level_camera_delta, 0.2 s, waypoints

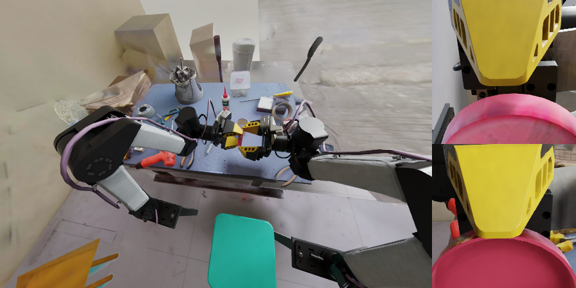R 52 390 233, -97 3 23, 23 1 97, 77. L 34 388 237, 97 0 -24, 0 -100 0, 61. Camera 568, -10 87 48, 99 12 0

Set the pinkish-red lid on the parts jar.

R512498497501500500501 L489500504500499502496
